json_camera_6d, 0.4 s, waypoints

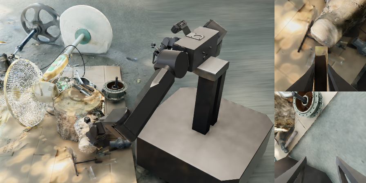R 131 -205 2215, -50 81 29, 52 1 85, 54. L -230 262 1648, -31 57 76, 73 -37 57, 23. Base. Camera 1386, 0 -83 -56
{"right": {"position": [0.131, -0.205, 2.215], "rotation": [-0.689, -0.581, 0.434, 0.524, 0.015, 0.852], "gripper": 0.054}, "left": {"position": [-0.230, 0.262, 1.648], "rotation": [-0.606, -0.737, 0.300, 0.733, -0.370, 0.571], "gripper": 0.023}, "base": [0.000, 0.000, 0.000]}

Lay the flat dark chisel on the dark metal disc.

{"right": {"position": [0.131, -0.205, 2.215], "rotation": [-0.689, -0.581, 0.434, 0.524, 0.015, 0.852], "gripper": 0.055}, "left": {"position": [-0.253, 0.188, 1.669], "rotation": [-0.602, -0.737, 0.308, 0.733, -0.355, 0.580], "gripper": 0.000}, "base": [0.000, 0.000, 0.000]}
